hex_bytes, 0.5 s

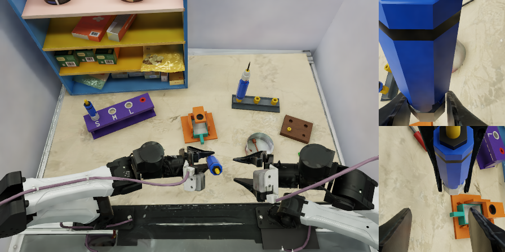R 126 662 237, -94 30 15, -5 -55 83, 47. L 62 718 289, 98 15 15, 4 59 -81, 28. Camera 949, 0 87 49, 100 0 0

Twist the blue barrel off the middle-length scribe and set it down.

80D7FE7FC81180180C7337F98067FF8037F97F6FFF
